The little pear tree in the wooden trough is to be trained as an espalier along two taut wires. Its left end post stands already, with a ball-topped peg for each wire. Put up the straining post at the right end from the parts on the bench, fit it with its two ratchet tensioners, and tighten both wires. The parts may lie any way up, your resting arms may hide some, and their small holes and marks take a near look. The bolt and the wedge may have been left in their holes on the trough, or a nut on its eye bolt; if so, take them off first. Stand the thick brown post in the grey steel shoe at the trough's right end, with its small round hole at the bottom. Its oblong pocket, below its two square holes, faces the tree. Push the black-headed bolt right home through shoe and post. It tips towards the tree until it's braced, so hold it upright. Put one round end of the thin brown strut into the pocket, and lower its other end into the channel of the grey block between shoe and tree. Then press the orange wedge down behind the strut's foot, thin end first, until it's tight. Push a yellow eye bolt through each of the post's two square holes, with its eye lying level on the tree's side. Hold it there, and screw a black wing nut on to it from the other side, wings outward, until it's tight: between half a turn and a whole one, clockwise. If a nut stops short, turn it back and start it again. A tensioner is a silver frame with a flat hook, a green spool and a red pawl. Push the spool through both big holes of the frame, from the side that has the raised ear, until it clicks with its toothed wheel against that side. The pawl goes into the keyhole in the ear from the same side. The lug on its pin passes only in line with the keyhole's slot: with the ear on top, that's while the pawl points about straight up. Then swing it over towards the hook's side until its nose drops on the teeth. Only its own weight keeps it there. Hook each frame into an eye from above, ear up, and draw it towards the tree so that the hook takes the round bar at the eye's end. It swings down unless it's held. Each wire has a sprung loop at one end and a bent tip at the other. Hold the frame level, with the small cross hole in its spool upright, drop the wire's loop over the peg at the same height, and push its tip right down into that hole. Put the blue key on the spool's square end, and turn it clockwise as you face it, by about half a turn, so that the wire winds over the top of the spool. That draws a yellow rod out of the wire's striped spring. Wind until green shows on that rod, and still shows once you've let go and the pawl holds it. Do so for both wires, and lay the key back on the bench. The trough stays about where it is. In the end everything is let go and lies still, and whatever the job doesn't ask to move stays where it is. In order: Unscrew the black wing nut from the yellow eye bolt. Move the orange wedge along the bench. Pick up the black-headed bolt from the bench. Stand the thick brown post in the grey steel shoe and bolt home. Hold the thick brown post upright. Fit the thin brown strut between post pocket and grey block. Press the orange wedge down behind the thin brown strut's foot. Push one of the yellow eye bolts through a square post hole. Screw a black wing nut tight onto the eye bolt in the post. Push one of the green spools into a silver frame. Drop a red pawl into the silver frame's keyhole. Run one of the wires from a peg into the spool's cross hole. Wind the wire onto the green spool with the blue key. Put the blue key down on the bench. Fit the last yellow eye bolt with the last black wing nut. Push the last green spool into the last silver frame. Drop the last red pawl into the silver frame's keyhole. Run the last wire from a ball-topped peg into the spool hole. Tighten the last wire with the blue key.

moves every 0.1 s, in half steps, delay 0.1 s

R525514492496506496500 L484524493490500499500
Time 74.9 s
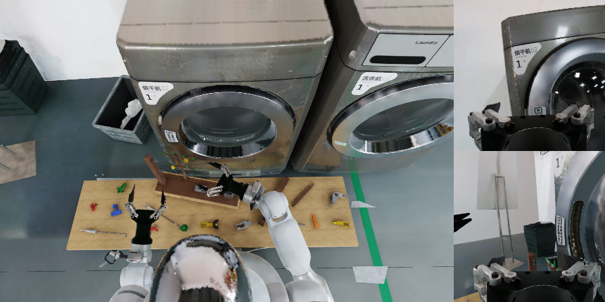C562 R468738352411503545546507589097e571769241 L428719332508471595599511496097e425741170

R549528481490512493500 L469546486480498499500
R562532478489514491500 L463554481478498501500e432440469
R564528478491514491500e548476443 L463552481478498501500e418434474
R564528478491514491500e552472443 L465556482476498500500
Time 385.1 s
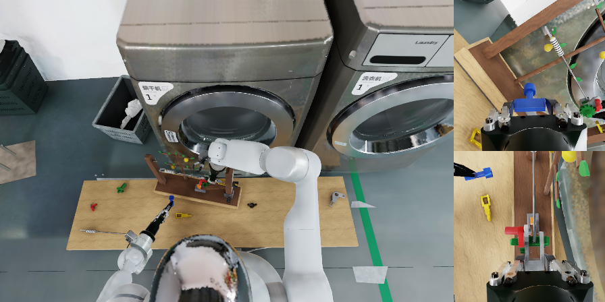C562 R477798366481598502522502598030e544663323 L429809343539532586549413511052e385745199

L568466509504508476490
L566468508504506476490
L566466508502506476490
L568468507502508474490
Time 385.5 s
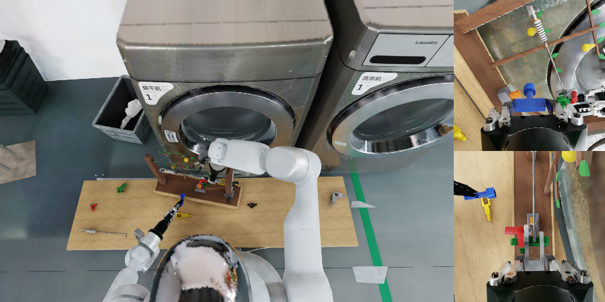C562 R477798366481598502522502598030e544663323 L443804343549524584533406509052e388749200

L562466508504506476490e528524508
L554474508501506480490e530524506
L548476507501506482490
L538476509503504484490
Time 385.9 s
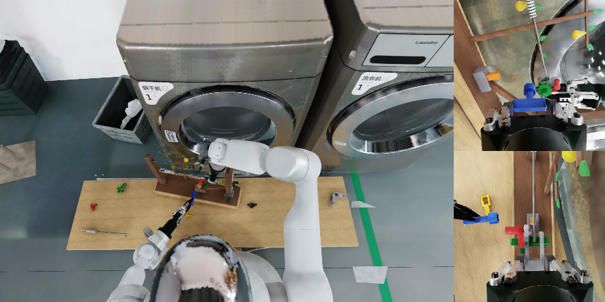C562 R477798366481598502522502598030e544663323 L455799344556515581517402507052e393753202

L528484506503502488490
L522488505501502490490
L520488505501502492490
L518486507502500494490
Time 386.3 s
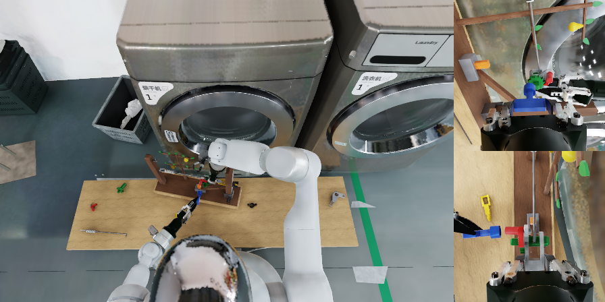C562 R477798366481598502522502598030e544663323 L461797344559511580510401506052e395755203

L514488505502500494490
L512488505502500494490
L508492507
L510492507500502496490
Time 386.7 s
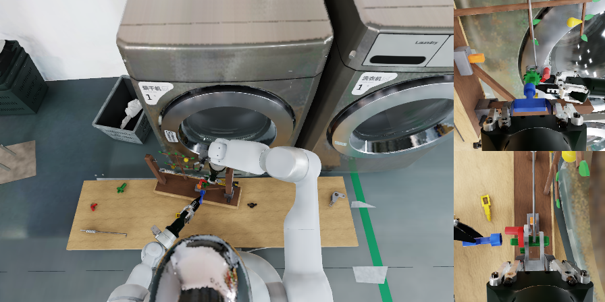C562 R477798366481598502522502598030e544663323 L464796344560508580506400506052e397756203

L510490507500502494490
L506492506
L502494504
L500494504e492498505
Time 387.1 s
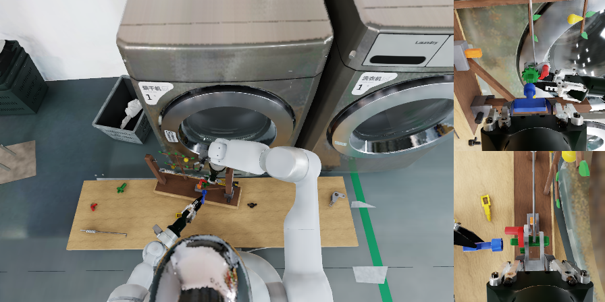C562 R477798366481598502522502598030e544663323 L465795344561507579504400506052e397757204

L498494504e492498505
L498494506
L497492508
L498492506
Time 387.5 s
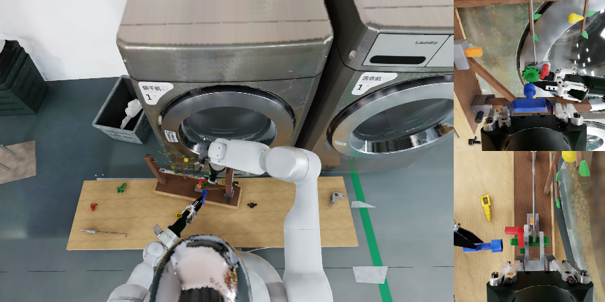C562 R477798366481598502522502598030e544663323 L466795344561507579504400506052e396756204

L498496504
L498498502
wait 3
L496498502500504494490
L492498501499506488490
L490506501497506490490
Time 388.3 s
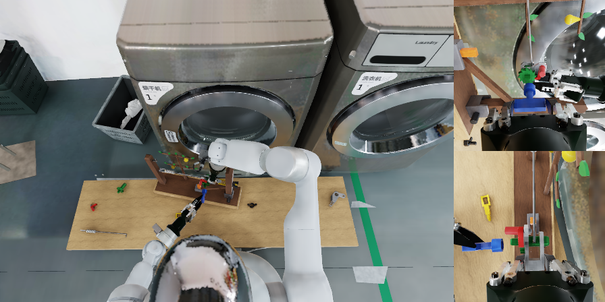C562 R477798366481598502522502598030e544663323 L465793345563504578499400505052e395756206

L492506501497504492490e475494520
L494504502e479494515
L500506498
L502504496
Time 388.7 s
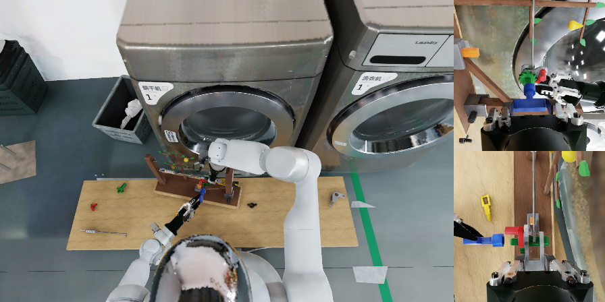C562 R477798366481598502522502598030e544663323 L463794345564502577496400507052e392756209

L502502498
L502502498
L502502498
hold
L504504504
L505504508500500502490
L503502510
L501500510e485496515
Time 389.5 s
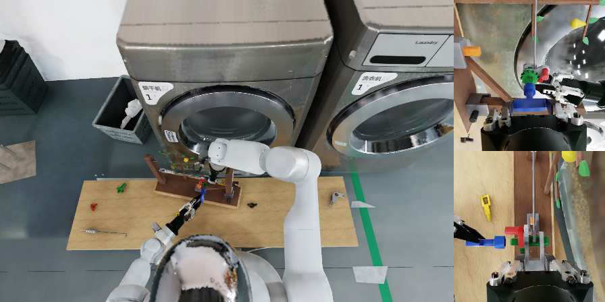C562 R477798366481598502522502598030e544663323 L464795346564503577496400507052e392756210

L502502506e485496513
hold
hold
hold
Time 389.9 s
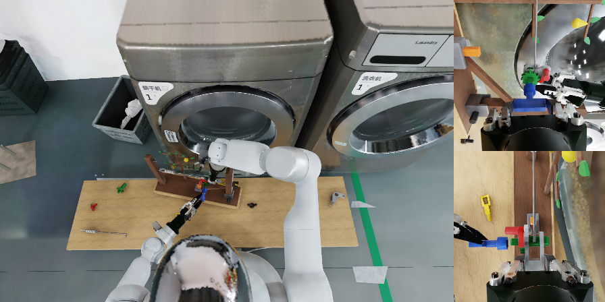C562 R477798366481598502522502598030e544663323 L465795347564503577496400507052e391756211

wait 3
L500498504502500502490
L500498506
L500498506
L502500506
L502502506
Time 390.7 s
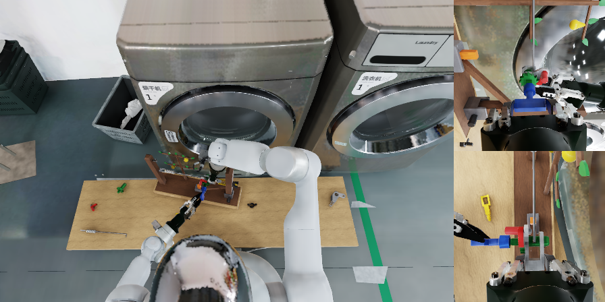C562 R477798366481598502522502598030e544663323 L464794348564503577497400506052e391756212

L504502506e489496511
L504502506e487496511
L502500506
L502500506
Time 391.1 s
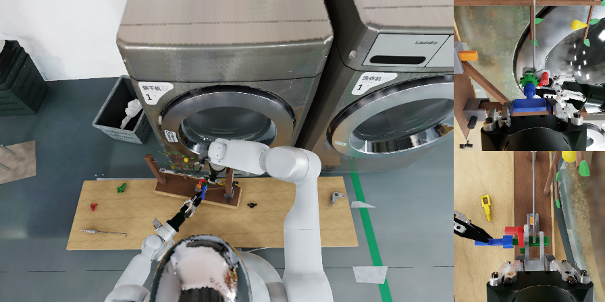C562 R477798366481598502522502598030e544663323 L465795349564503577497400506052e390756214

L504500506
L503500508
L503500508
R498502494 L500500500
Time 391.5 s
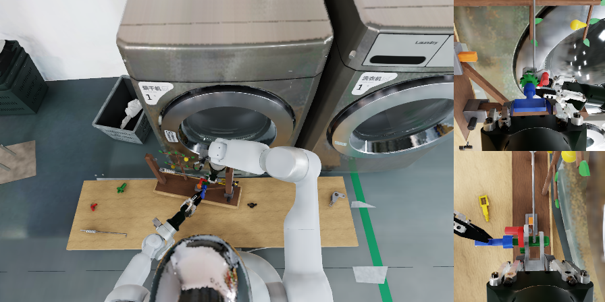C562 R477797367481598503522501598030e544663323 L465795350564503577497400506052e390756215

R498502494
R498502494
R498500496
R498500496
R498502496 L502500504
R498502496 L502500506
R498500496 L501500508
R498500494 L503500510
R498502494 L500500500
R499502492 L500500500
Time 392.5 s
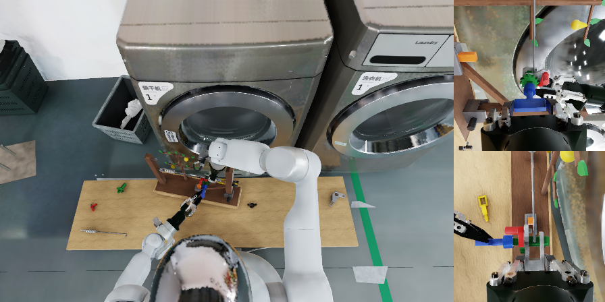C562 R477797367481598503522501598030e544663323 L465795351564503576497400506052e390756215

R499500492
R498500494
R498500494
R498500494 L498500496
R498500494 L499500492
R498500494 L497500490
L497498490
L497498488
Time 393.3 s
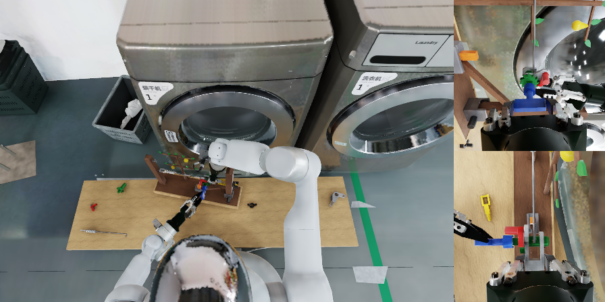C562 R477798366481598502521502598030e544663323 L465795349564503577497400506052e389756214

L497498488
L499498490e488492499
L499498492e488492501
L502500494
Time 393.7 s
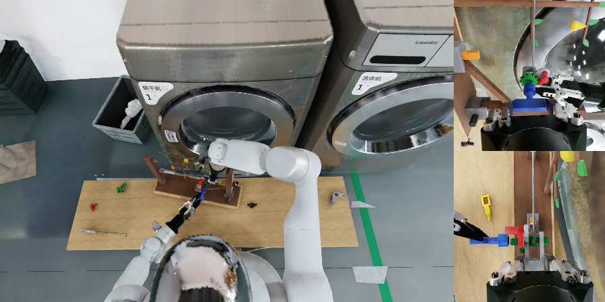C562 R477798366481598502521502598030e544663323 L464795347564503577498400506052e388754213

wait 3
L502500500
L504500502500502500490
L504500504
L503500508
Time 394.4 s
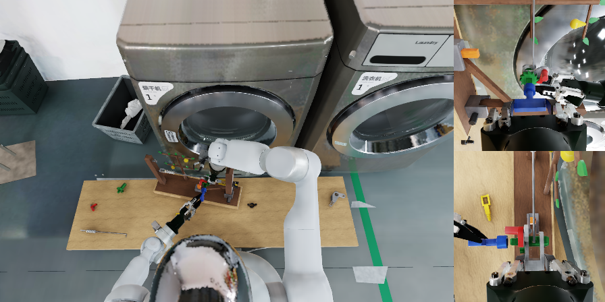C562 R477798366481598502521502598030e544663323 L464794347565503576497400506052e388754213

L503502508
L504502506
L502502506
L502502506
